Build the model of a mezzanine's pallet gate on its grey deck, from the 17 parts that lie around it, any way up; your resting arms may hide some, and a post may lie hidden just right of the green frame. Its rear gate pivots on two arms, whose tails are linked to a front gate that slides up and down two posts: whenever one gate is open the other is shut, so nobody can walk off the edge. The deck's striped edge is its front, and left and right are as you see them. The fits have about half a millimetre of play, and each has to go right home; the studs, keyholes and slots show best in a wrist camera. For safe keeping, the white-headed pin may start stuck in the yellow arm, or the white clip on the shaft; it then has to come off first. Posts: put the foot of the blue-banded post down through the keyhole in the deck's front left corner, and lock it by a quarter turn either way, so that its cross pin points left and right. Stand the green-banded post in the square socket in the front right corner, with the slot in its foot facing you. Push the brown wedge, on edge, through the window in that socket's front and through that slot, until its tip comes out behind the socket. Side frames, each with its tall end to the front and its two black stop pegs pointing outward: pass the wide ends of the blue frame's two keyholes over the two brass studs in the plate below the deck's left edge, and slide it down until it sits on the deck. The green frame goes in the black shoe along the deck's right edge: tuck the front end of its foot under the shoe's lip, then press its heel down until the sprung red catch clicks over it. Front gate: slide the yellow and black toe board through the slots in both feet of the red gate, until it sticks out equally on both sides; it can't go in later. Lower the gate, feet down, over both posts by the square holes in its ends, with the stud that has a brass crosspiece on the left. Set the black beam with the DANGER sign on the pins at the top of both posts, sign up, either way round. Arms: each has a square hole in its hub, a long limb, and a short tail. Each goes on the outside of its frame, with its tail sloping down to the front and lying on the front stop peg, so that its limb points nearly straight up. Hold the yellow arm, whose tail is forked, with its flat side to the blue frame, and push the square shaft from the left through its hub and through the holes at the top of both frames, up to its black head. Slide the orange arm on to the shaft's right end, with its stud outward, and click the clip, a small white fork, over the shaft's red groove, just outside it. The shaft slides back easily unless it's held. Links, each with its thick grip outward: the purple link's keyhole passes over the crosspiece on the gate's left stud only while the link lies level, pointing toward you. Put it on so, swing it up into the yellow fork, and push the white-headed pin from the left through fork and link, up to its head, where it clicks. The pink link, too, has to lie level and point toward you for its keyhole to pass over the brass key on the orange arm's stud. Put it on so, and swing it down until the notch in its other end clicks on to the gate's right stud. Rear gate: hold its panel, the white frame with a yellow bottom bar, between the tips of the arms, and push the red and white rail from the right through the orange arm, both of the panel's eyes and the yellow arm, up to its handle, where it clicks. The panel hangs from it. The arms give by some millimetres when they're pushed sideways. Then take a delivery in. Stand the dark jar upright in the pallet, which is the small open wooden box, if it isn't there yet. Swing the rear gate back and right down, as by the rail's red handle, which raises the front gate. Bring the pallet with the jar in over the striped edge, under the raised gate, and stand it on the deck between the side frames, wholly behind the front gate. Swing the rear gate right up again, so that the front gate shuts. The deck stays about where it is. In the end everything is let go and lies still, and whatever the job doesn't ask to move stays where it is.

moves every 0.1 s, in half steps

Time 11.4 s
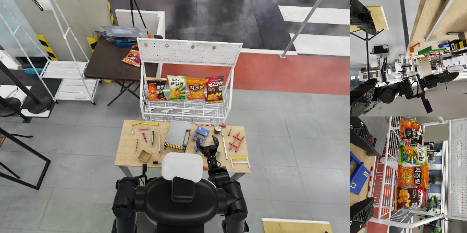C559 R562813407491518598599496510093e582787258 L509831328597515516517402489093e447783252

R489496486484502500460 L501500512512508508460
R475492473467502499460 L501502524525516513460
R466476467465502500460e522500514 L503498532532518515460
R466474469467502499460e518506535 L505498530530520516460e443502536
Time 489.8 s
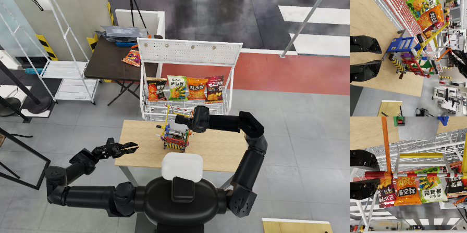C559 R544773425512563577515423562018e594695347 L446802374583542536540501408017e379719290

R495464479512500497490e498468490
R495466477514500497490
R494468475514500497490
R494470475512500497490
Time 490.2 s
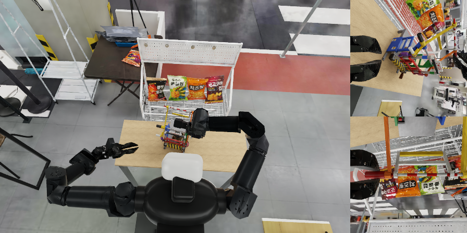C559 R543767420513556582514417555018e594691346 L446802374583542536540500408017e379719290

R494472473512498497490
R493474471514498497490
R493476469514500497490
R494478473511500495490e482464492
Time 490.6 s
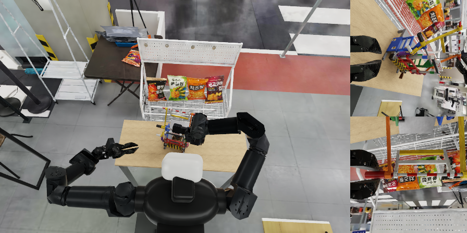C559 R541762413514548587512412546018e593688345 L446802374583542536540500408017e379719290

R496486482505500497490e481462490
R499488486505500497490
R498488484508500498490
R497490486506500499490
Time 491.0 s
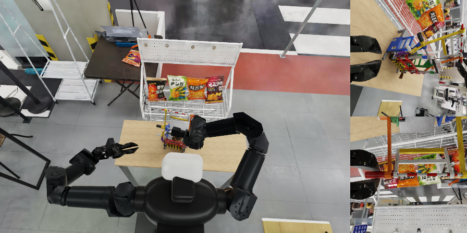C559 R540760409515544589511410543018e590683344 L446802374583542536540500408017e379719290

R497492488506500499490e476460487
R498492492e474454483
R502492489503500497490
R500492490503500497490
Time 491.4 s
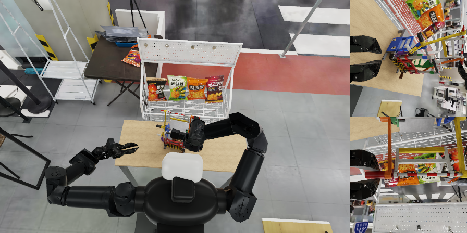C559 R539759406515542590510409541018e586678342 L446802374583542536540500408017e379719290

R498492490506500499490
R499494496e486478491
Re488478491
R502496502
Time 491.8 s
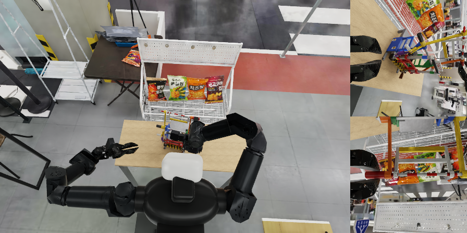C559 R539759405515540590510408539018e584675341 L446802374583542536540500408017e379719290

R502496502
R500496502
R500496502
R500496502
R500496502
R500496502
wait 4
R500498502500500500514
R500498502500500500513
R500498502500500500511
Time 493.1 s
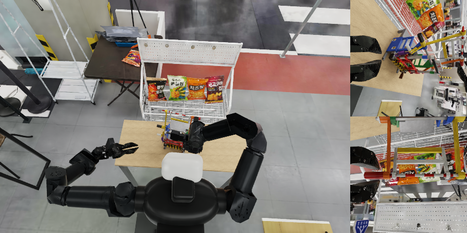C559 R539759405515541590510409539027e584675341 L446802374583542536540500408017e379719290

R500498502500500500505
R500496502
R501496504
R501496504
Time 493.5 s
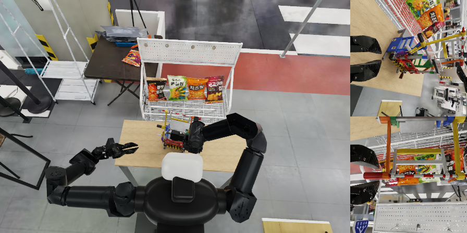C559 R539759405515541590509409540030e584675341 L446802374583542536540500408017e379719290

R501496504
R501496504
R501496504
R498492490
R496490474
R489480453
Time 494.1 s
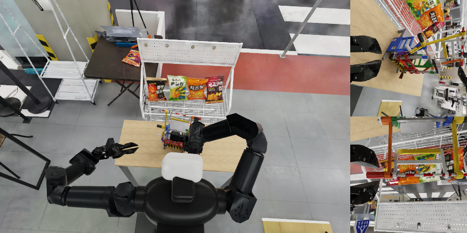C559 R539758403516541590510409539030e584674340 L446802374583542536540500408017e379719290

R486474440e472446465
R489478460e467446464
R524472486
R554468496
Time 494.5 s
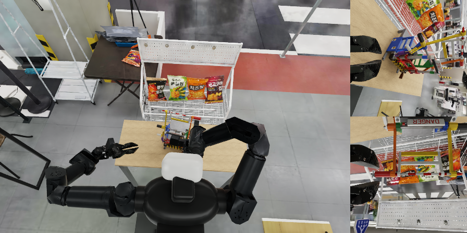C559 R538754395515541590510409540030e581666335 L446802374583542536540500408017e379719290

R565462497
R565462495e554466440
R540478497e525472457
R516488500
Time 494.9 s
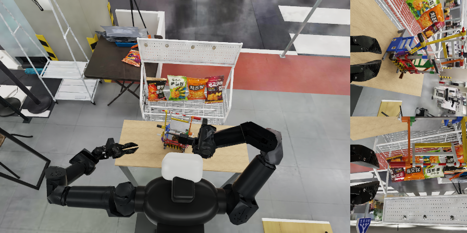C559 R550747394515540590510409539030e592661325 L446802374583542536540500408017e379719290

hold
hold
hold
hold
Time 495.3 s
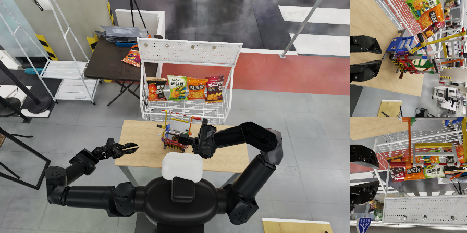C559 R550747394515540590509409539030e592660325 L446802374583542536540500408017e379719290

hold
hold
hold
hold
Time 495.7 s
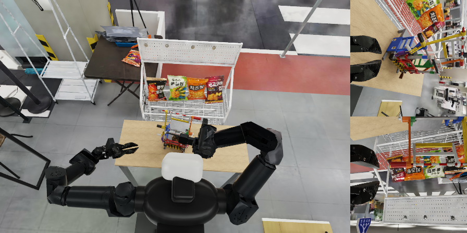C559 R550747394515540590510409539030e592660325 L446802374583542536540500408017e379719290

hold
hold
hold
hold
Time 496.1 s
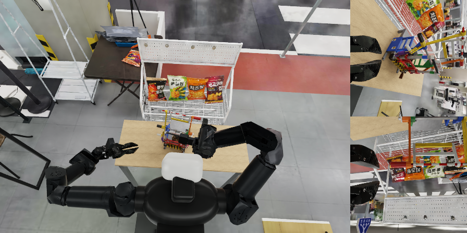C559 R550747394515540590510409539030e592660325 L446802374583542536540500408017e379719290

done
